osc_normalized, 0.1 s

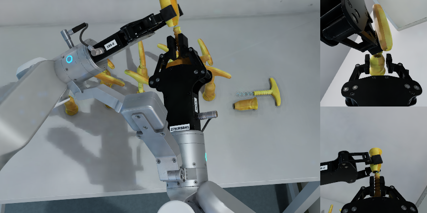R 549 -31 393, 96 5 29, -9 -89 46, 10. L 587 -19 416, 13 -83 54, 69 -31 -65, 29. Camera 149 1 870, 52 -1 -85, -1 -100 1

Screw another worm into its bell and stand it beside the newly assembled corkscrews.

[-0.002, -0.003, 0.000, 0.076, 0.023, 0.072, 1.00, -0.003, -0.004, -0.001, 0.000, 0.000, 0.000, 1.00]
